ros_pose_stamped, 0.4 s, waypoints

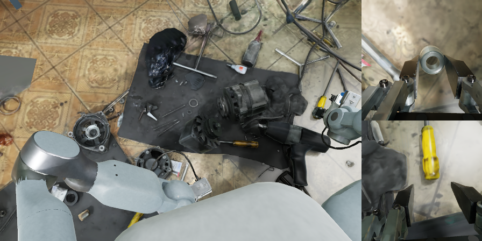R 293 -604 81, 30 -30 -91, -71 -71 0, 48. L 164 -54 35, 4 -20 -98, -98 -17 0, 30. Camera 100 13 1183, 29 -9 -95, -31 -95 0
right_pose: {position: {x: 0.2930, y: -0.6037, z: 0.0806}, orientation: {x: 0.902, y: -0.373, z: 0.201, w: 0.083}}
right_gripper: {position: 0.0483}
left_pose: {position: {x: 0.1638, y: -0.0536, z: 0.0353}, orientation: {x: 0.762, y: -0.640, z: 0.078, w: 0.065}}
left_gripper: {position: 0.0297}

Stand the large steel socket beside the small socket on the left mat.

right_pose: {position: {x: 0.2929, y: -0.6037, z: 0.0806}, orientation: {x: 0.902, y: -0.373, z: 0.201, w: 0.083}}
right_gripper: {position: 0.0491}
left_pose: {position: {x: 0.2103, y: -0.0045, z: 0.1336}, orientation: {x: 0.761, y: -0.640, z: 0.082, w: 0.065}}
left_gripper: {position: 0.0000}
